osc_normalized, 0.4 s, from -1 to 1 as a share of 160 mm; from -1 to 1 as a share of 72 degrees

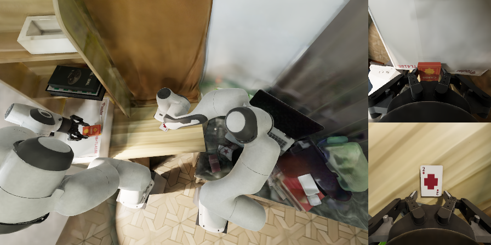R 409 166 18, -1 0 -100, 25 97 0, 74. L 168 564 168, 17 -39 -90, 91 41 0, 60. Camera -3 -39 1055, 37 9 -92, 25 -97 1

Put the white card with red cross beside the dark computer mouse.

[-0.003, -0.002, -0.002, 0.000, 0.000, 0.000, -0.75, 0.000, 0.000, 0.000, 0.000, 0.000, 0.000, 0.25]
